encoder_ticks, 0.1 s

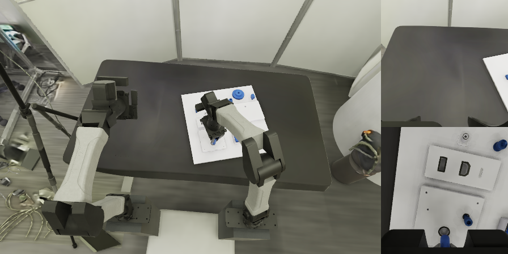R joints 25 109 80 -53 0 1, 311 -103 57, 14 6 -99, 41 -91 0, 12. L joints 0 72 71 -41 0 1, 337 250 233, 75 0 -66, -1 -100 -1, 73. Camera -95 -15 934, 47 2 -88, 5 -100 0
2335,3285,2963,1448,2049,2056,12,2048,2866,2860,1582,2045,2054,73

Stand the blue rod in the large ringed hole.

2337,3327,3017,1408,2050,2058,0,2048,2866,2860,1582,2045,2054,73
